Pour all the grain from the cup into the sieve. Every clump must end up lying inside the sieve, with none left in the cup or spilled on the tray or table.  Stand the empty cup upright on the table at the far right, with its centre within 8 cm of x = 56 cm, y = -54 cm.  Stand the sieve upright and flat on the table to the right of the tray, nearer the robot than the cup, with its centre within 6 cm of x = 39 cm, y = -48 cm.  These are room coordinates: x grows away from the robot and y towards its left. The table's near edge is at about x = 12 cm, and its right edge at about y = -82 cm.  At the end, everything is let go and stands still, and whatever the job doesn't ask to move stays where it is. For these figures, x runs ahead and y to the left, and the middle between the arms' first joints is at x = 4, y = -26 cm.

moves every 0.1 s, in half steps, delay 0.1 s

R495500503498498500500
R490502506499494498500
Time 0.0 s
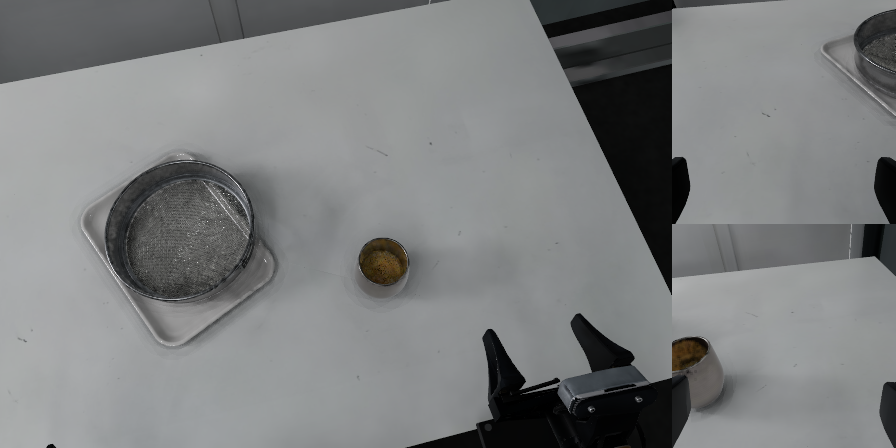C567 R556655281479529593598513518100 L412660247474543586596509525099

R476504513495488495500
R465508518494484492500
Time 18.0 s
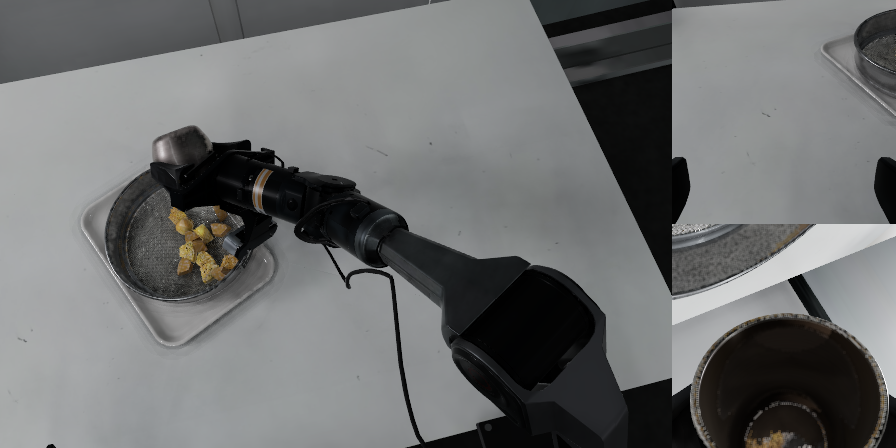C567 R454654336416529545447439441074 L412660247474543586596509525099

R594500545428550545490
R594502545429550547490
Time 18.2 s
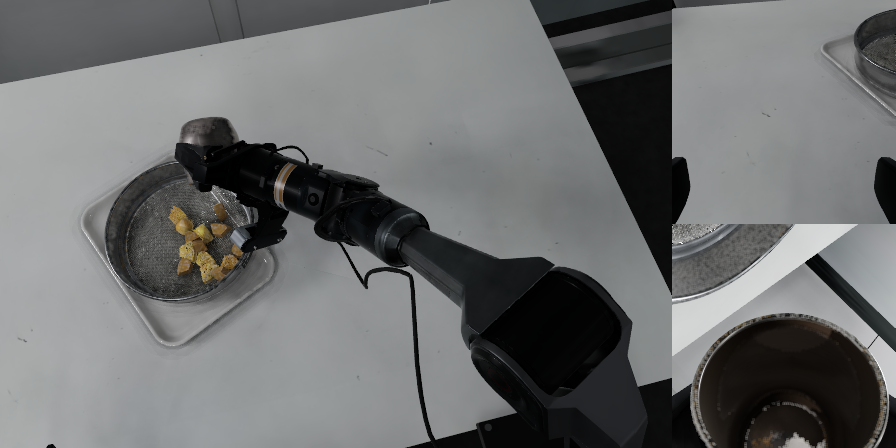C567 R462654339420530552448423462074 L412660247474543586596509525099

R593504542430550551490
R593506542432550554490
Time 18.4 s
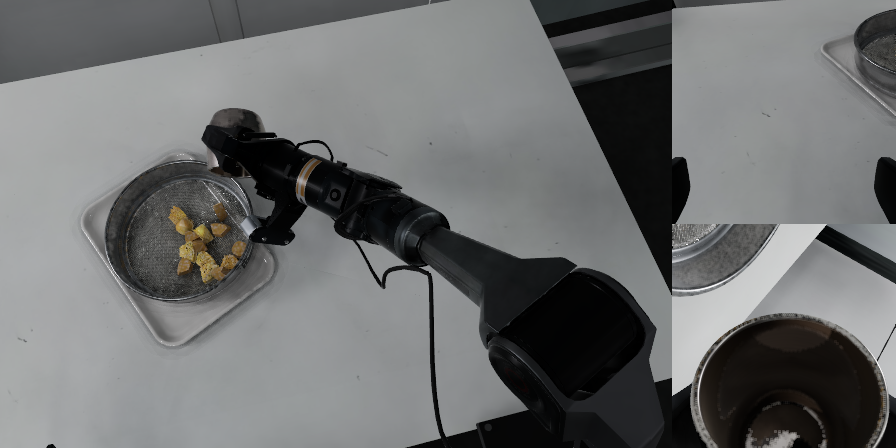C567 R469654342424531557454412486074 L412660247474543586596509525099

R591508542434552554490
R591510542435552557490
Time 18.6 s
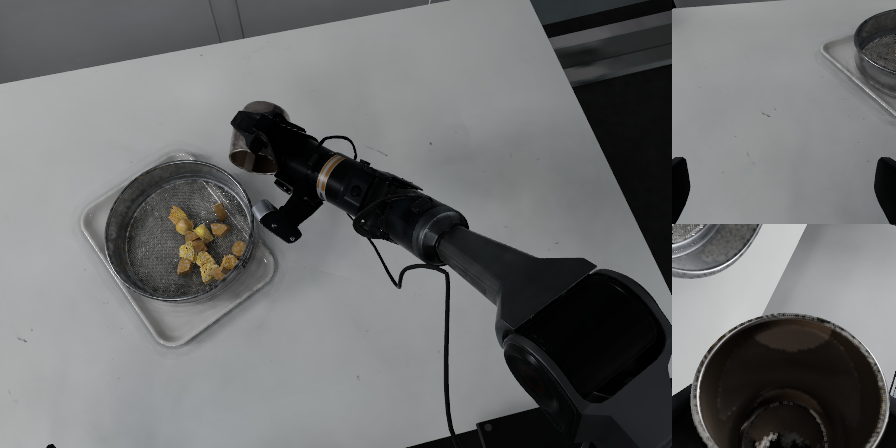C567 R477655345429532563466406509074 L412660247474543586596509525099

R589510540439552559490
R591516540441552560490
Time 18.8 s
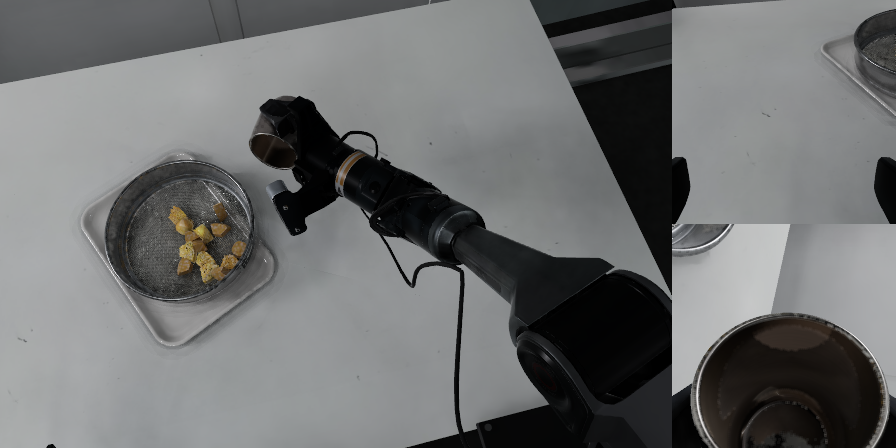C567 R484656348434533568483406530074 L412660247474543586596509525099

R591518540443552560490
R589518540444554563490
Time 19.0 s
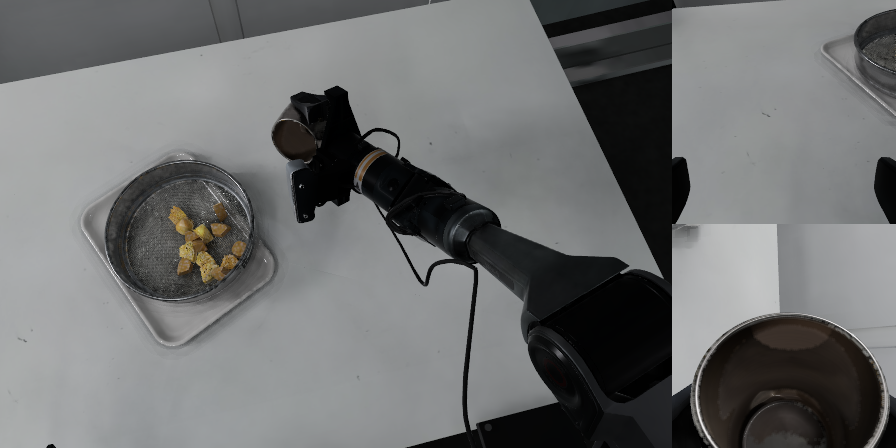C567 R492658351440535572503411546074 L412660247474543586596509525099

R587518539446554563490
R588522537449556566490
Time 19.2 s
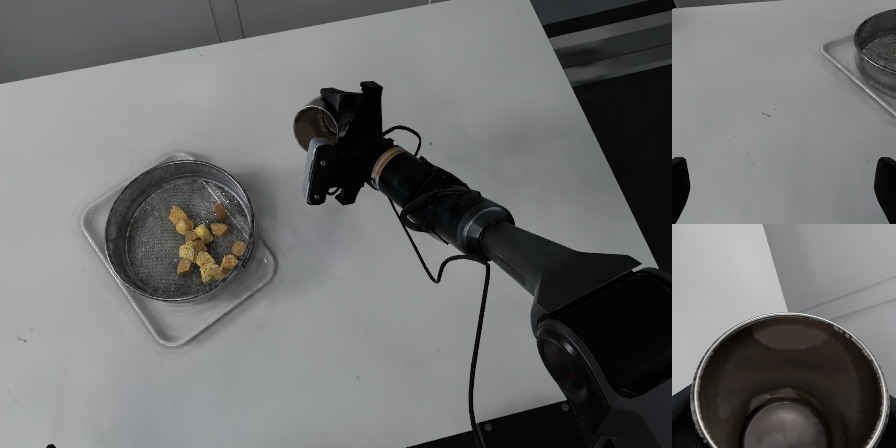C567 R499660354445537575525422557074 L412660247474543586596509525099

R588528537449556566490
R588534535451558567490
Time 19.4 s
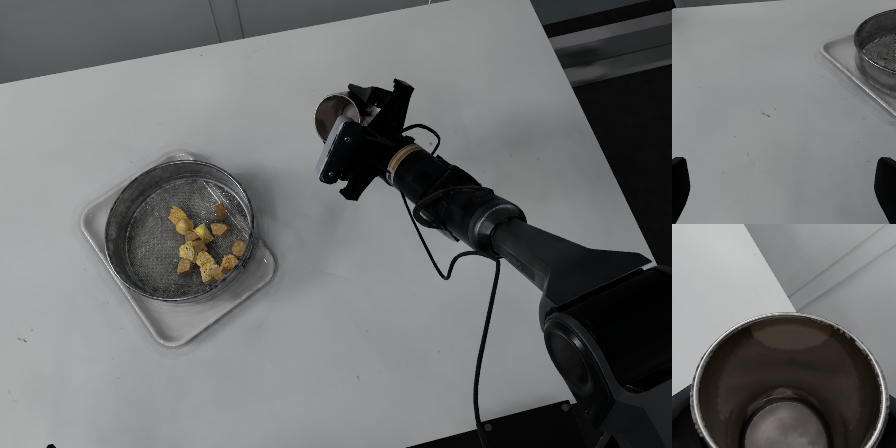C567 R506661356451539578548437561074 L412660247474543586596509525099

R586538537453558567490
R586550535456556564490
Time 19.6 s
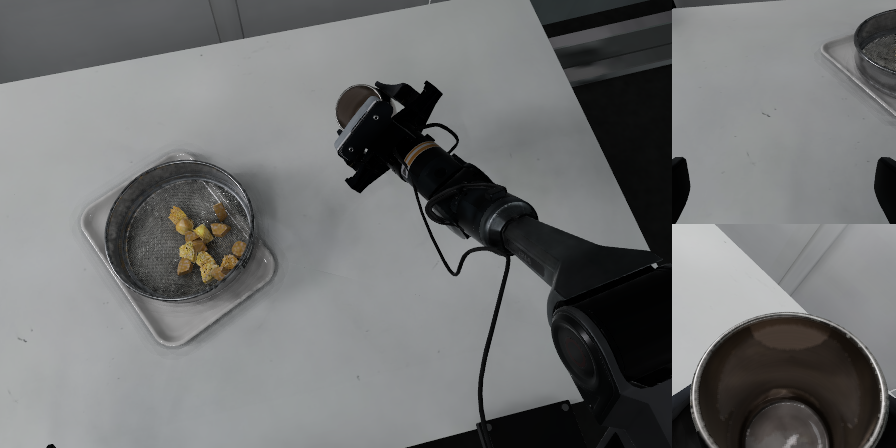C567 R512663359457540581568455558074 L412660247474543586596509525099

R585560532459556562490
R581568531468546550490
